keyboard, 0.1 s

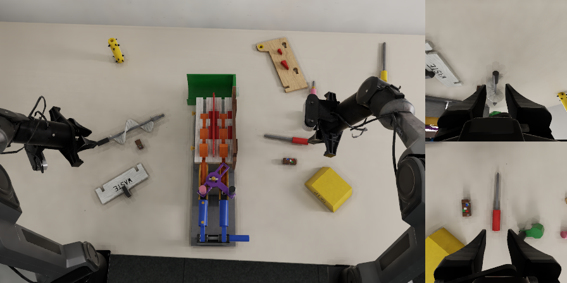R 251 778 339, -31 95 4, 16 1 99, 31. L -320 768 322, 44 86 24, -48 1 88, 29. Camera 840, -1 93 38, 100 1 0

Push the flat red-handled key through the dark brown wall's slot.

R> a2 f8 L> d3 f5 w1 x1
